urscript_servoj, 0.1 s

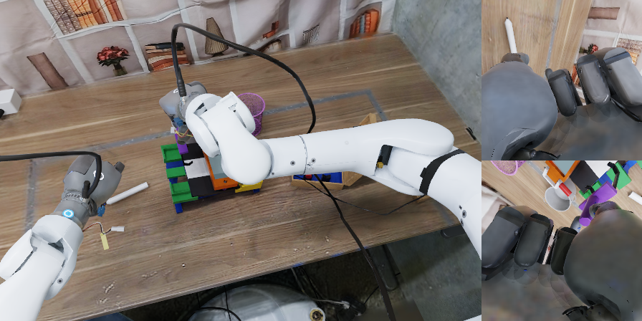R joints 9 -20 -81 -110 -57 -62 68, 571 80 224, 8 -1 -100, -100 1 -8, 13, tips -31 -158 224, -28 -178 225, -10 -145 131, 11 -149 125, 27 -153 115. L joints 79 66 -8 -133 70 -4 -25, 510 259 182, 48 25 -84, 83 -45 34, 34, tips -29 144 235, -29 185 235, -4 146 139, 19 148 135, 33 153 123. Camera 48 86 875, 53 -15 -83, -27 -96 0
servoj([0.1560, -0.3567, -1.4209, -1.9197, -0.9998, -1.0900, 1.1907]) # right
rq_move(221) # right
set_thumb([-0.031, -0.158, 0.224]) # right
set_index([-0.028, -0.178, 0.225]) # right
set_middle([-0.010, -0.145, 0.131]) # right
set_ring([0.011, -0.149, 0.125]) # right
set_little([0.027, -0.153, 0.115]) # right
servoj([1.3791, 1.1449, -0.1418, -2.3163, 1.2276, -0.0759, -0.4322]) # left
rq_move(164) # left
set_thumb([-0.029, 0.144, 0.235]) # left
set_index([-0.029, 0.185, 0.235]) # left
set_middle([-0.004, 0.146, 0.139]) # left
set_ring([0.019, 0.148, 0.135]) # left
set_little([0.033, 0.153, 0.123]) # left

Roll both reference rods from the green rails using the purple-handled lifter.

servoj([0.1611, -0.4602, -1.3730, -2.0060, -0.9633, -1.0559, 1.2003]) # right
rq_move(255) # right
rq_move(161) # left
set_index([-0.028, 0.184, 0.235]) # left
